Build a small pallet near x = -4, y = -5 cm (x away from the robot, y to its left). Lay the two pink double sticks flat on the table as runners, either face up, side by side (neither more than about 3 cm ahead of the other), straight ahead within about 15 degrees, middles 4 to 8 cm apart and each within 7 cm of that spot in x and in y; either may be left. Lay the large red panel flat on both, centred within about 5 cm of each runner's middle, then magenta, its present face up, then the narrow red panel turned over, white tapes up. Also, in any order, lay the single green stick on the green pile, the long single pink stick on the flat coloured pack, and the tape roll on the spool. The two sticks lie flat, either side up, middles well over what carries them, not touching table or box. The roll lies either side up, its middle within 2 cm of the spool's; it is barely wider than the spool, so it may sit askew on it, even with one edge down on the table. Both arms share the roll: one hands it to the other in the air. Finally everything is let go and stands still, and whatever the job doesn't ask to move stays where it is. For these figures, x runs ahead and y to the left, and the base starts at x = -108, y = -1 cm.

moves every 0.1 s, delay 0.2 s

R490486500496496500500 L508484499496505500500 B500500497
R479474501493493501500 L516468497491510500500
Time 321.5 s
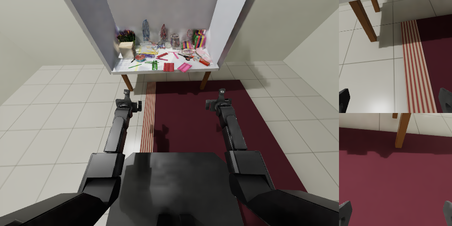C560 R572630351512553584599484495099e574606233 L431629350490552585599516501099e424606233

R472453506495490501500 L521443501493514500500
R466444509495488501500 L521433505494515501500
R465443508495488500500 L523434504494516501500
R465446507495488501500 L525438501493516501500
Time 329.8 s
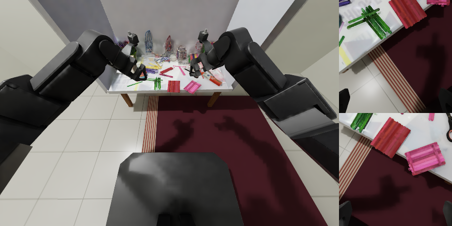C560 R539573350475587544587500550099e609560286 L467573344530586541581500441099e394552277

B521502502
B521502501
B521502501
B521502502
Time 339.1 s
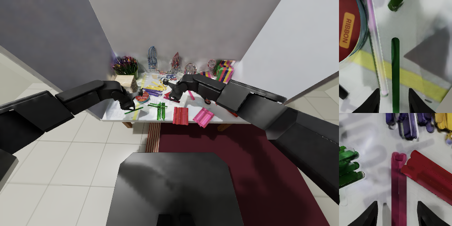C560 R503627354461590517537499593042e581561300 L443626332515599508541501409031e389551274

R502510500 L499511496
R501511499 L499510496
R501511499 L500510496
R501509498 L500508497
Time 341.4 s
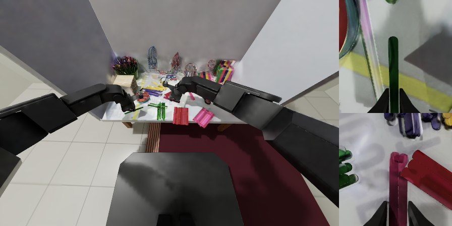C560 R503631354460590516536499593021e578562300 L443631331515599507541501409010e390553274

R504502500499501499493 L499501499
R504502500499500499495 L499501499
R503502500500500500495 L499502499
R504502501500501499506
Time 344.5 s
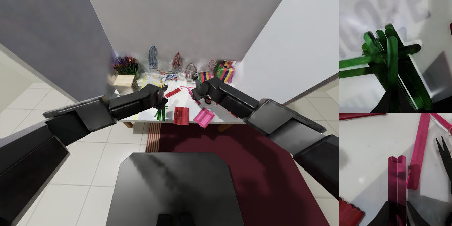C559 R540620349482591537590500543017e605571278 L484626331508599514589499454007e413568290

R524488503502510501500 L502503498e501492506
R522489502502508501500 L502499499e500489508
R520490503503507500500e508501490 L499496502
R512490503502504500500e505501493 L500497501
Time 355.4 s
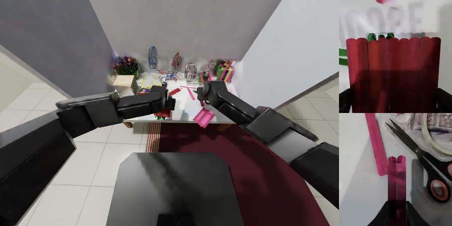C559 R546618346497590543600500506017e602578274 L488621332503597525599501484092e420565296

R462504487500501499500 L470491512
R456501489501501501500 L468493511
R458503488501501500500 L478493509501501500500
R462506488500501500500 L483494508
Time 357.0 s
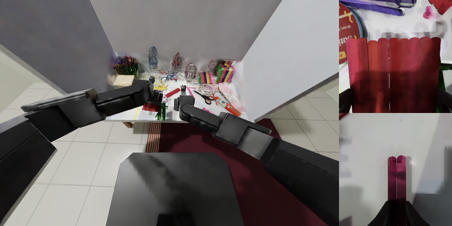C559 R518630336502590543600500496017e578586280 L473618338505596527598500481092e407560291

R498507497 Le499495502
R499504498 Le499495502
R499503498
R499503498 L500502498
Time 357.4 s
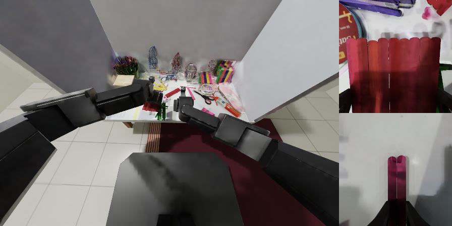C559 R518632336503590543600499495017e578587279 L473618338506596527598499481092e407560291

R499503498 L501503497
R499502498 L500502498
L500502498
hold
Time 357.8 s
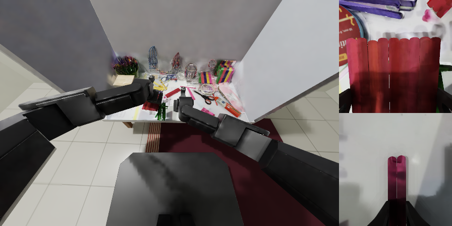C559 R518632336503590543600499495017e578587279 L473617339506596528598500481092e407559291

hold
hold
R499500500500500500517
R500500500500500500517
R500500501500500500512
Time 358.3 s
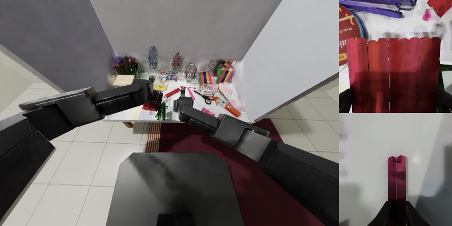C559 R518632335503590543600500495019e577587279 L473617339506596528598500481092e407559291

hold
hold
hold
hold
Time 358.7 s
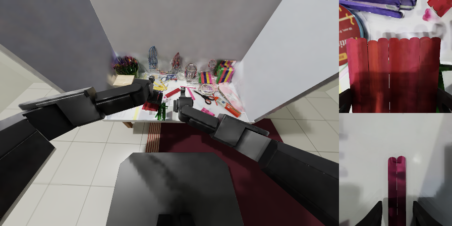C559 R518632335503591542600500495033e578587280 L473617339506596528598500481092e407559291

R503485504501498500507
R505470508500496500507
R512467523503493500505
R518472536505491500500
R522485531502494500500
R526491533501495499500
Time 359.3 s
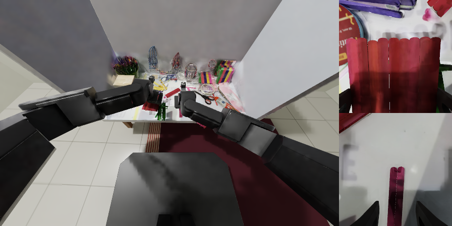C559 R518625339498591541600501503039e581583283 L473617339506596528598500481092e407559291

R527492537502494499500
R529493537502496498500
R530497536501497498500
R526498534501496498500
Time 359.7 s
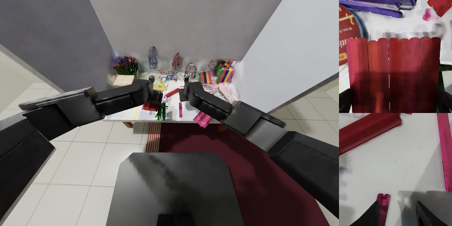C559 R524623350492591541599502515040e587578285 L473617339506596528598500481092e407559291

R526499530501497498500
R524498525501498498500
R519503518501499498500
R514505514501499499500
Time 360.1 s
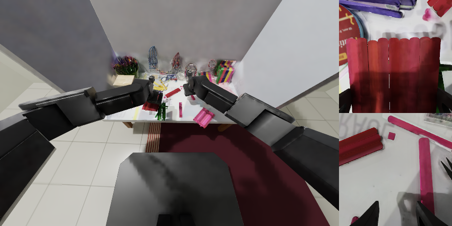C559 R531623360489591541597501523040e590573287 L473617339506596528598500481092e407559291

R511506509
R510504509501500499500
R508503508501499499500
R507503508501499499500
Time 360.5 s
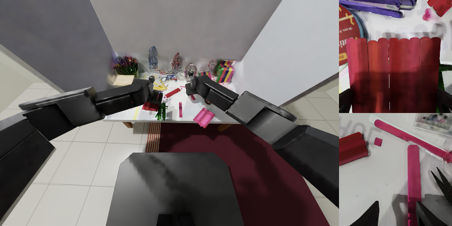C559 R534627364489591541597501526040e590572288 L473617339506596528598500481092e407559291

R507502508501499499500
R507502508500499499500
R506499507
R504496506
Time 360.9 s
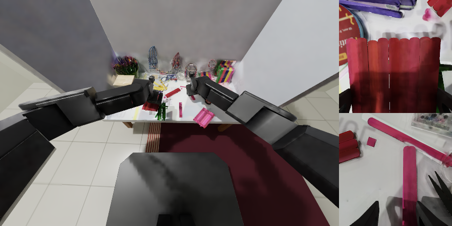C559 R536629365488591540596500528040e590572288 L473617339506596528598500481092e407559291

R501495504
R500495504
R500495504
R500495504
R500496503
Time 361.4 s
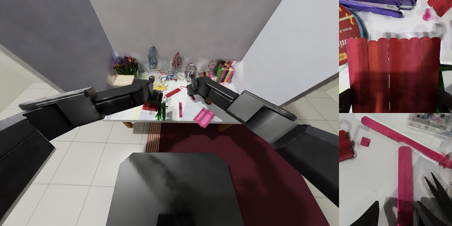C559 R537630366488591540596500528040e590572288 L473617339506596528598500481092e407559291

hold
hold
hold
R502504499
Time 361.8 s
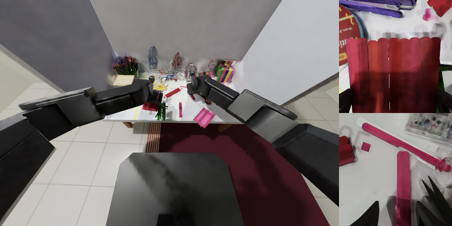C559 R537629367489591541596500528040e590571289 L473617339506596528598500481092e407559291

R503507499
R505510498
R506512497
R505512496
R505514494
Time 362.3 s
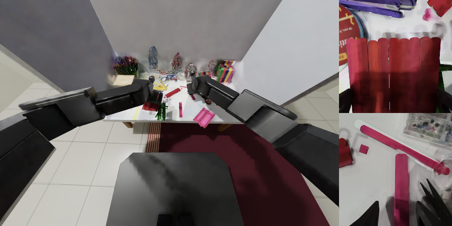C559 R537629368488590542596499528040e590571289 L473617339506596528598500481092e407559291

R504514493
R504512493
R503509495
R502507495499501500495
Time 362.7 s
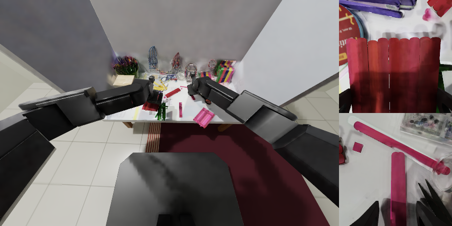C559 R538631368488590542596499528040e590572288 L473617339506596528598500481092e407559291

R502507495499501500495
R501506494499500500492
R500506495499500500492
R500504496499500500492
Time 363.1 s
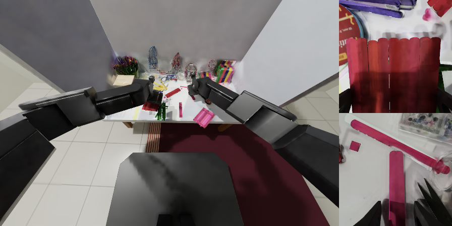C559 R539632368489590542596499527035e590572288 L473617339506596528598500481092e407559291

R500503497499500500492
R501502498500500500492
R500502498500500500492
R501502498499500500492
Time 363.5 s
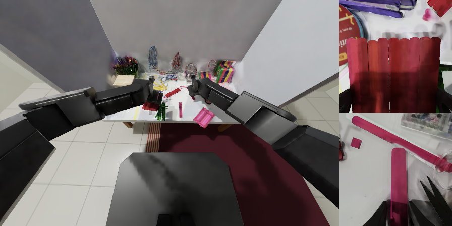C559 R538633367488590542596500528021e590572288 L473617339506596528598500481092e407559291

R502502499499501500493
R502502499499501500494
R502502499499500500495
R502502499499500500495
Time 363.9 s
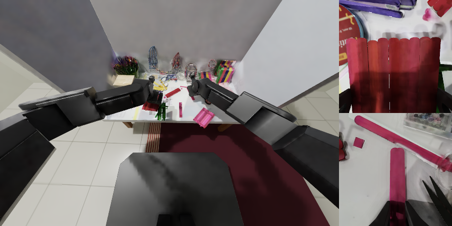C559 R538633367488590542596500528015e590572288 L473617339506596528598500481092e407559291

R502502499499501500506
R502502500
R501502500
R502502500
R502502500
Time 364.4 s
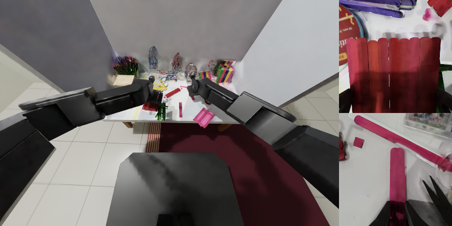C559 R538633367488590542596500528015e590572288 L473617339506596528598500481092e407559291

R502502500
R502502500
R502502500
R501488498500502499500
R501475495500504499500
R494470485502505500500
R487469477505505501500
R478474469505504502500
R481480480504500502500
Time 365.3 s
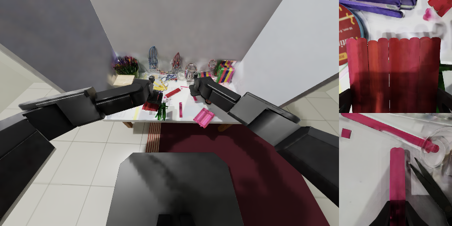C559 R541629362495592539599499517015e592573286 L473617339506596528598500481092e407559291

R483483480504500502500
R488487474504505501500
R483491464503505501500
R482492473
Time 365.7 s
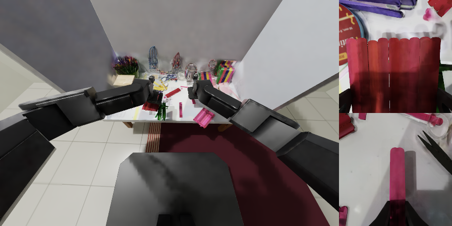C559 R537625352498591540600499507015e593576282 L473617339506596528598500481092e407559291

R482493480504500502500
R487495482504503501500
R484501476502502501500
R482500480503501502500
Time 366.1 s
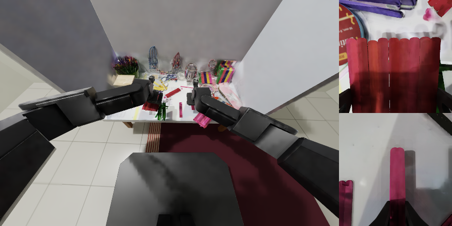C559 R536626341502591541600499499015e593580279 L473617339506596528598500481092e407559291

R484495489503500502500
R488496496503499502500
R490498502504498502500
R491500501503499502500
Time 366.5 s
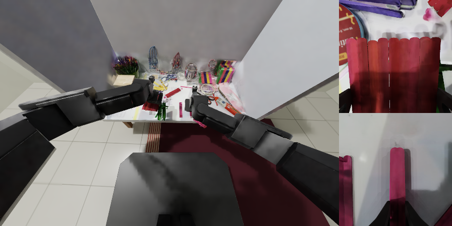C559 R533629334504592540600499494015e591584276 L473617339506596528598500481092e407559291

R492500501
R494499504
R495500504
R496501503
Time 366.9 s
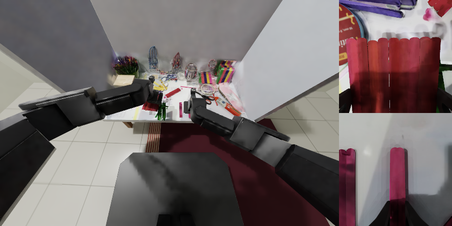C559 R532632333503591541600499495015e590586274 L473617339506596528598500481092e407559291

R495498504
R495498503
R496498503
R496498503
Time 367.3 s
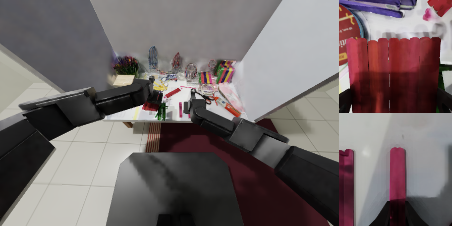C559 R532633333502591542600500495015e590586273 L473617339506596528598500481092e407559291

R496498503
R496498503
R496498503
R496498503
R497498503
R497498503501500500515
R497498502501500500515
R496498503501500500511
R495497503
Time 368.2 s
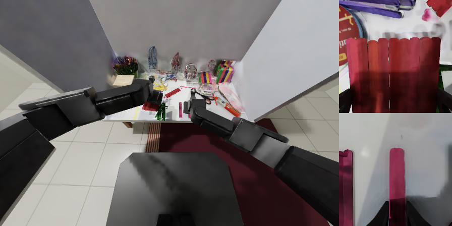C559 R532633333503591542600500494022e590587273 L473617339506596528598500481092e407559291

R495497503
R495497503
R495497503
R499483502503504500500
R502468502504508499500
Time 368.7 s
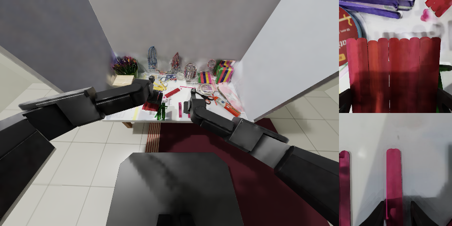C559 R532633333503591542600500494028e590586274 L473617339506596528598500481092e407559291

R499467504506504500500
R508467507509504500540
R525474502509510498540
R527479500508509498540
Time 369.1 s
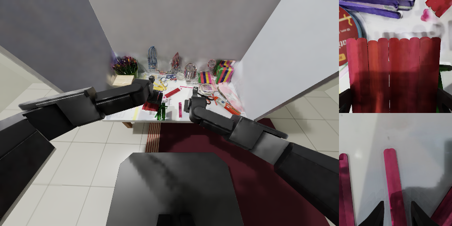C559 R534627332508590542599499484035e590584276 L473617339506596528598500481092e407559291

R527481502509509498538 L515500500500499500500
R529484500509511498527 L530500499500498500500
R526488499507509498512 L537501498
R525489499507508498500e511500490 L540500500500500499500
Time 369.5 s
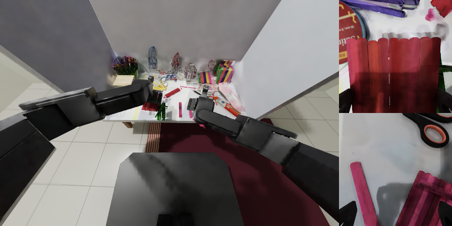C559 R545623331519586547594497467093e594582275 L474618338504596527599500484092e408559292

R525489499507509499500e510505485 L533501504501497501500
R529494496506512500500 L536502504501497501500
R522492500505508499500 L528501502
R522493500504508500500 L527500503501499501500
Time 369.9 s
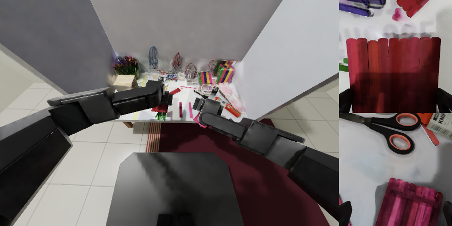C559 R556622329529582550589497454099e598583271 L488618336505596527599499486092e420562297

R528491501507510499500e505511478 L528501504501496501500
R534494498507513498500e504513474 L537501504501497501500
R522496498504509499500 L531500501
R516494502504506500500 L526501502500498501500
